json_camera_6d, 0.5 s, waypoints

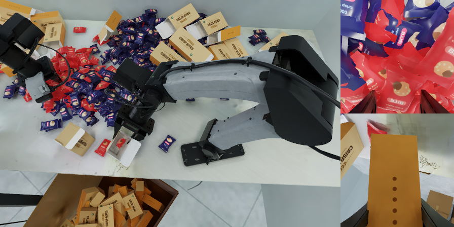R -137 71 526, -57 71 41, 82 52 24, 40. L -403 -102 636, 11 32 94, -87 49 -6, 42. Camera 599, 0 -43 -90
{"right": {"position": [-0.137, 0.071, 0.526], "rotation": [0.043, -0.471, 0.881, 0.821, 0.519, 0.238], "gripper": 0.040}, "left": {"position": [-0.403, -0.102, 0.636], "rotation": [0.480, 0.812, -0.331, -0.870, 0.489, -0.061], "gripper": 0.042}}

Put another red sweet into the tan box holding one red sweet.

{"right": {"position": [-0.137, 0.071, 0.526], "rotation": [0.042, -0.472, 0.881, 0.821, 0.519, 0.239], "gripper": 0.038}, "left": {"position": [-0.400, -0.098, 0.639], "rotation": [0.469, 0.817, -0.335, -0.876, 0.478, -0.060], "gripper": 0.041}}
